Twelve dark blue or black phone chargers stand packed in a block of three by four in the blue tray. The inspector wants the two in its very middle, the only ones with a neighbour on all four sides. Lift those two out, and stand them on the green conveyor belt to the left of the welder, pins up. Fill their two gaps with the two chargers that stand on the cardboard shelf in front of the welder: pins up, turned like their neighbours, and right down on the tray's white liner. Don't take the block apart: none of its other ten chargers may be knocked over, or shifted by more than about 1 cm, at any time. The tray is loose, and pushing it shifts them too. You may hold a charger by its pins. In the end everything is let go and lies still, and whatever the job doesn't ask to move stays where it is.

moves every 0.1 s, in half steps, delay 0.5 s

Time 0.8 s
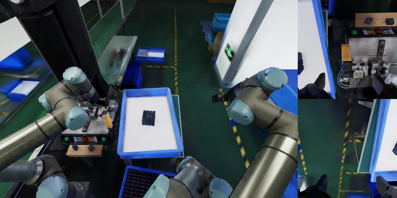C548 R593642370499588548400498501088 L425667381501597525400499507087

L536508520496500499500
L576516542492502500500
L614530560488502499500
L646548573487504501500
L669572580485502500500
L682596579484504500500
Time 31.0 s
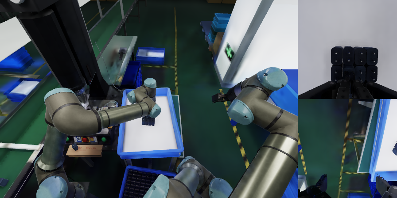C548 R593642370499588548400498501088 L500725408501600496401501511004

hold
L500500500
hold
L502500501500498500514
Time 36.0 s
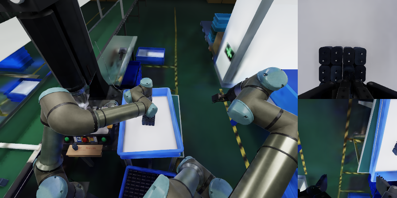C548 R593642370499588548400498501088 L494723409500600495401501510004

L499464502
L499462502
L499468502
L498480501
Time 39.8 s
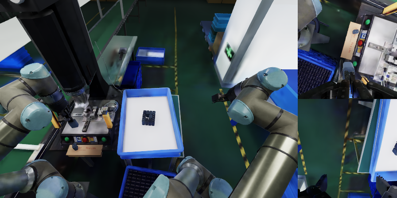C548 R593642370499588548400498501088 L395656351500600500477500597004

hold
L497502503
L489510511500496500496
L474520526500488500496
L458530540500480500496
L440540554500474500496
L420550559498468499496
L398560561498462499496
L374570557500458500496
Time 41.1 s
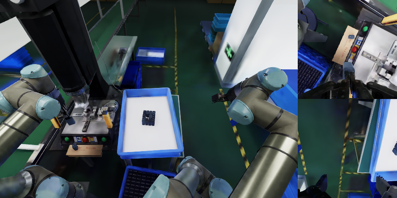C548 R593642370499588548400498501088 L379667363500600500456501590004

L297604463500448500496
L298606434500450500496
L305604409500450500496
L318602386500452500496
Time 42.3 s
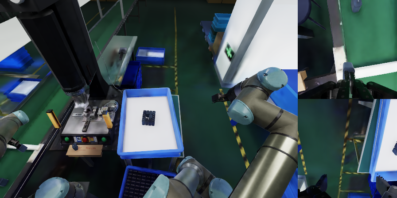C548 R593642370499588548400498501088 L285719336500600500402500521004

L491510479
L499502496
hold
hold
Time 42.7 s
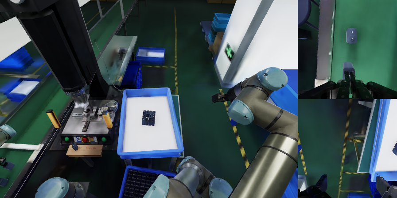C548 R593642370499588548400498501088 L274730316500600500400500504004

hold
hold
L500512500
L498522499
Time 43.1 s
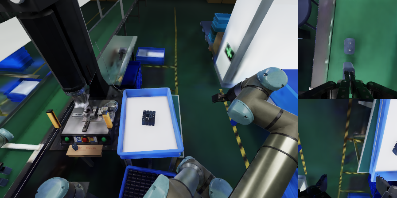C548 R593642370499588548400498501088 L273731313500600500400500501004

L498528499
L500522500
L501518498
L501514498
L501512498
L501508498
L501506498
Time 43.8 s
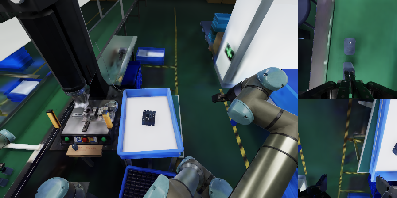C548 R593642370499588548400498501088 L273735313500600500400500502004

hold
L500504500
hold
hold
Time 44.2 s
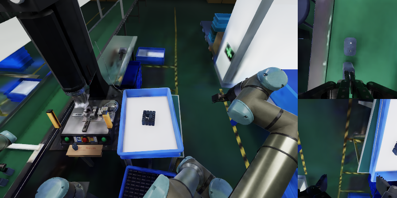C548 R593642370499588548400498501088 L273737313500600500400500502004

L500500500500500500526
L500500500500500500526
L500500500500500500526
L500500500500500500514
L500488500
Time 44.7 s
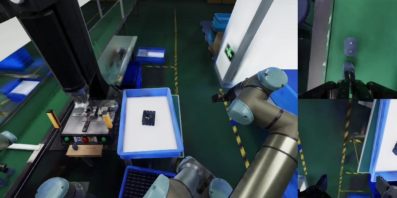C548 R593642370499588548400498501088 L273737313500600500400500502004

L500476500
L498466499
L498464501
L498464501
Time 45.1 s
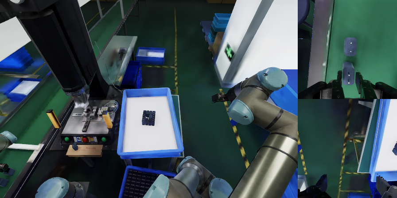C548 R593642370499588548400498501088 L273737313500600500400500502030

L498464501
L498472501
L498484501
L498494501
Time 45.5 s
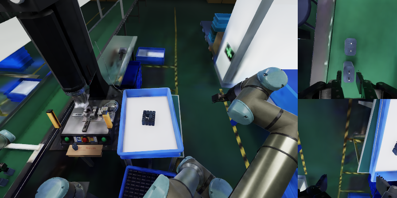C548 R593642370499588548400498501088 L273733313500600500400500501030

hold
hold
hold
hold
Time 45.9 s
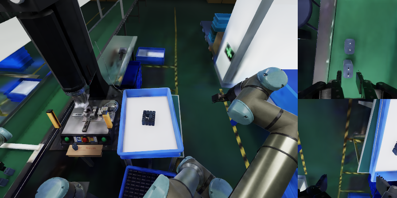C548 R593642370499588548400498501088 L273728313500600500400500501030

L503500505
L514502518
L529504539500496500500
L544506558500494500500
L559508572500490500500
L574510585500490500500
L589512591500488500500
L603514593500488500500
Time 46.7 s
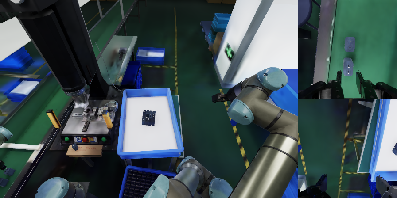C548 R593642370499588548400498501088 L275728316500600500400500501030

L614514589500486500500
L624516586498486499500
L630516579500484500500
L633518568500484500500
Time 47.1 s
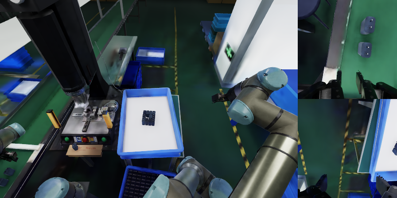C548 R593642370499588548400498501088 L288729331500600500400500494030

L634516555500484500500
L631518542500486500500
L626518532500486500500
L618518522500486500500
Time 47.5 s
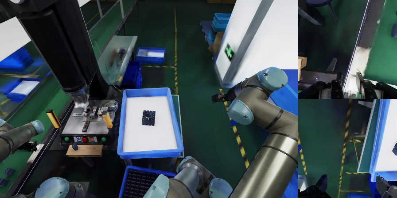C548 R593642370499588548400498501088 L310732347500600500401500485030

L608514513500488500500
L596514506500490500500
L579512501500490500500
L563512499500492500500
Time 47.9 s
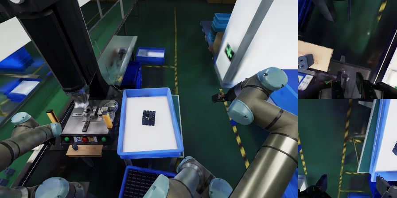C548 R593642370499588548400498501088 L331735355500600500403500477030

L547508496500494500500
L528506495
L511504497
L503502497
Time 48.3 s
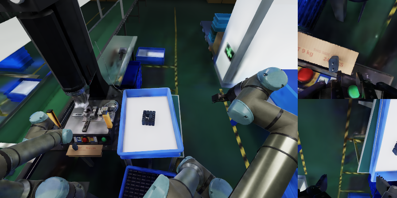C548 R593642370499588548400498501088 L350737358500600501405500469030

hold
hold
hold
hold
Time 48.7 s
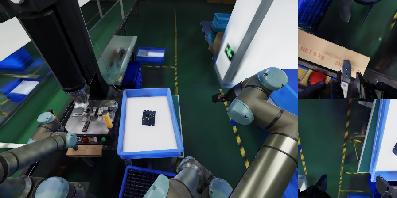C548 R593642370499588548400498501088 L358738357500600501406501466030

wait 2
L498512506500498500484
L499522512500498500484
L498526514500498500485
L498524508
L499526504
L498530499
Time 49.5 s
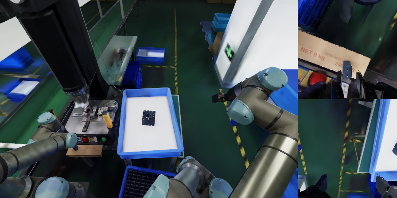C548 R593642370499588548400498501088 L358739357500600501406501466029

L500530500
L500526500
L500520500
L500514500
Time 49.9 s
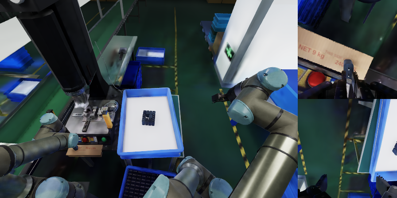C548 R593642370499588548400498501088 L358743359500600501406501465014

L500510500
L500508500
L500506500
hold
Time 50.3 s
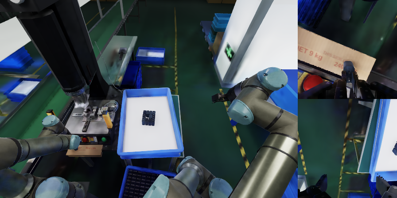C548 R593642370499588548400498501088 L358748359500600501406501465014

hold
hold
hold
L499500502500500500486
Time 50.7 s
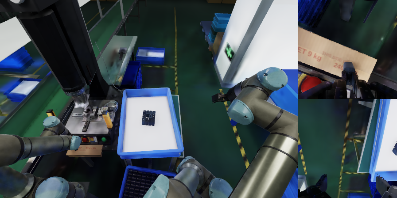C548 R593642370499588548400498501088 L358750359500600500406500465014

L500500500500500500486
L499500502500500500487
hold
L499488502
L500476500
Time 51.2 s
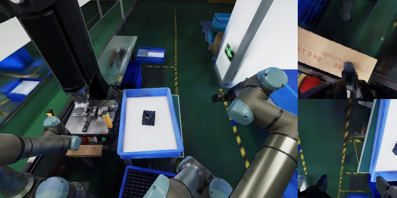C548 R593642370499588548400498501088 L358750359500600500406500465012

L500466500
L499478502
L499480496
L499480487
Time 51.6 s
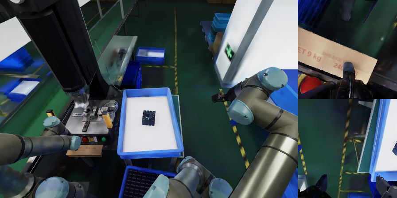C548 R593642370499588548400498501088 L358750359500600500406500465004

L498472483
L499474481
L498474483
L500474484
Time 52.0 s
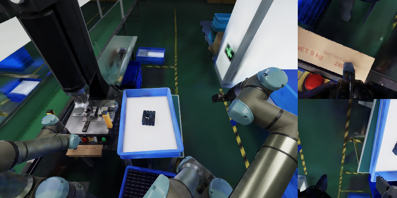C548 R593642370499588548400498501088 L358746359500600500406500465004

L500472485
L499472487
L500482494
L501492498
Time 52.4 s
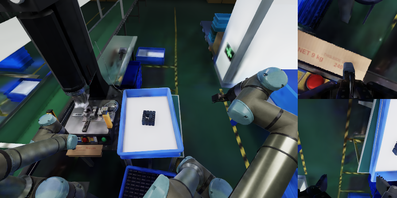C548 R593642370499588548400498501088 L358741356500600501406501465004

hold
hold
L509494507
L535478518500504500496
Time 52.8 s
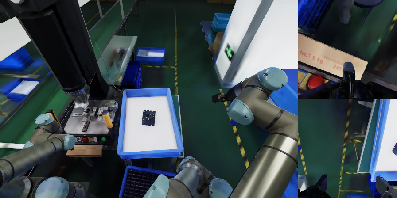C548 R593642370499588548400498501088 L358736354500600500406500465004

L573456535500508500496
L613432541500512500496
L643412537498512499496
L665396520498514499496
L675386498498516499496
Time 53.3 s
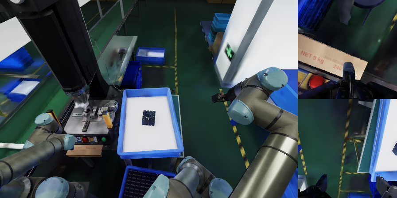C548 R593642370499588548400498501088 L360735354500600500406500466004

L671382472501516498496
L656382452501516498496
L631392437498514499496
L603406433498512499496
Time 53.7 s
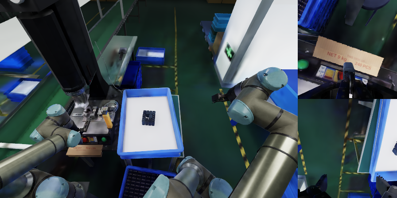C548 R593642370499588548400498501088 L384720361500600499404500473004

L572428441498510499496
L542454462500506500496
L517480482
L504494495
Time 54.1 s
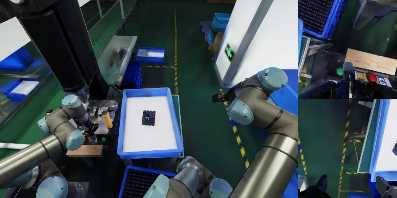C548 R593642370499588548400498501088 L410702355501600499402501482004

hold
hold
hold
L507496506
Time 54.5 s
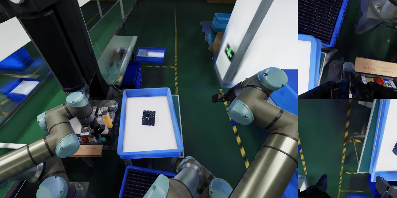C548 R593642370499588548400498501088 L423689345500600498401500487004

L526490520500502500496
L551482541500506500496
L578476565500508500496
L603476586498510499496
L623484604498510499496
L638498617498512499496
L646516625500512500496
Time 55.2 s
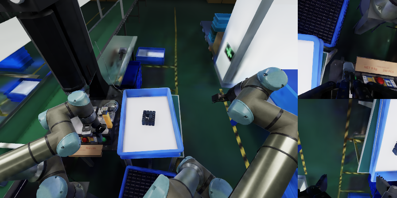C548 R593642370499588548400498501088 L427688348500600498401500489004

L650536632498514499496
L648556634498514499496
L639572629498512499496
L625584617500512500496
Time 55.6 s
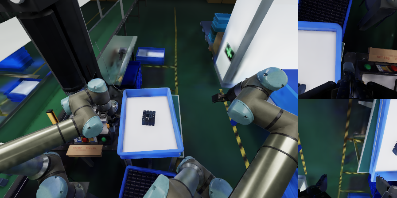C548 R593642370499588548400498501088 L448684366500600497400500495004

L609586602500510500496
L586582586498510499496
L563568565
L537546539
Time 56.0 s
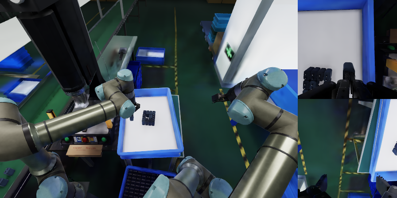C548 R593642370499588548400498501088 L472691388500600497400501503004

L516520517
L503506505
hold
hold
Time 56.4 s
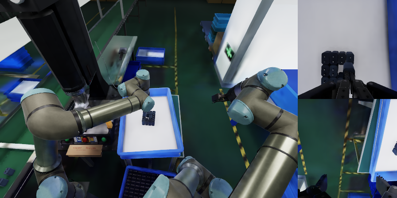C548 R593642370499588548400498501088 L491706406500600496400501510004

hold
L500508500
L500512500
L499514498
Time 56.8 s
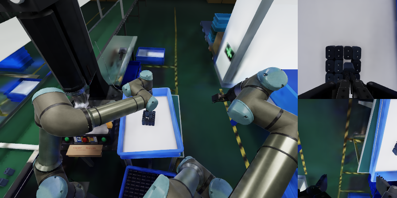C548 R593642370499588548400498501088 L494710409501600496401501510004

L499512498
L499512498
L500512500
L499512498
L501508498
L499508498
L500508500
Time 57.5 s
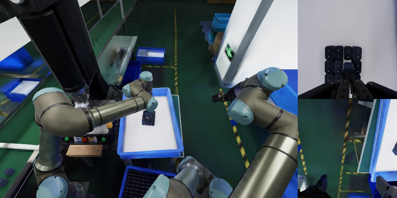C548 R593642370499588548400498501088 L494712409501600496401501510004

L500508500
L501508498
L499506498
L499508498
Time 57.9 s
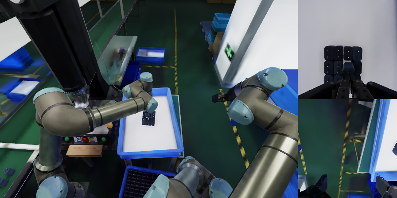C548 R593642370499588548400498501088 L494713409500600496401501510004

L499508498
L501508498
L501508498
L501506498
